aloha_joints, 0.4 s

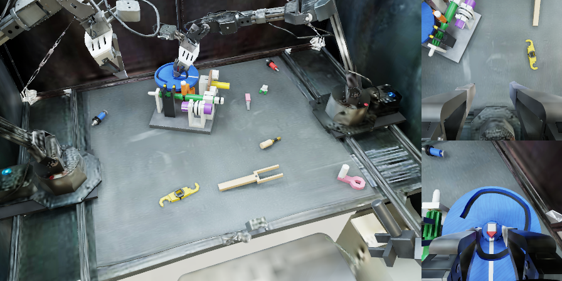R joints -30 28 -14 2 43 -3, 282 55 119, 24 46 -85, 89 -45 0, 28. L joints 5 -32 8 -2 93 4, 19 237 351, 0 -38 -93, -100 0 0, 39. Camera -712 228 864, 64 -19 -74, -29 -96 0
[0.095, -0.567, 0.133, -0.032, 1.615, 0.074, 0.65, -0.517, 0.491, -0.237, 0.031, 0.757, -0.046, 0.45]

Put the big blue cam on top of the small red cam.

[0.095, -0.567, 0.133, -0.032, 1.615, 0.074, 0.64, -0.518, 0.494, -0.232, 0.033, 0.749, -0.053, 0.34]
